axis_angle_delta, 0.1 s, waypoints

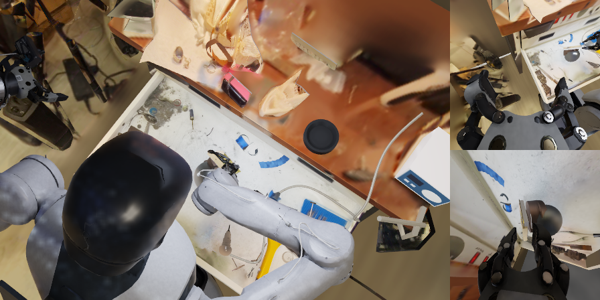R 348 -18 121, 40 14 -90, -91 21 -37, 31. L 258 443 355, 76 -33 -56, -39 -92 1, 121. Camera 37 -237 1659, 23 16 -96, 58 -81 0

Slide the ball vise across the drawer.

right position: 0.4 0.1 -1.2; rotation: -0.72 0.68 -0.11 0.2; gripper: 3.1
